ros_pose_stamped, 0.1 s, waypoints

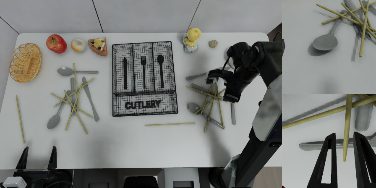R 313 -343 56, -22 -5 -97, 87 -46 -17, 14. L 129 336 96, 99 -1 -11, 0 -100 8, 92. Camera 147 1 699, 27 -1 -96, -2 -100 1
right_pose: {position: {x: 0.3133, y: -0.3428, z: 0.0557}, orientation: {x: -0.847, y: -0.520, z: 0.106, w: 0.038}}
right_gripper: {position: 0.0142}
left_pose: {position: {x: 0.1290, y: 0.3363, z: 0.0956}, orientation: {x: 0.746, y: 0.028, z: 0.664, w: 0.032}}
left_gripper: {position: 0.0916}

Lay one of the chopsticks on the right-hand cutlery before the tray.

right_pose: {position: {x: 0.3130, y: -0.3418, z: 0.0362}, orientation: {x: -0.845, y: -0.519, z: 0.120, w: 0.047}}
right_gripper: {position: 0.0144}
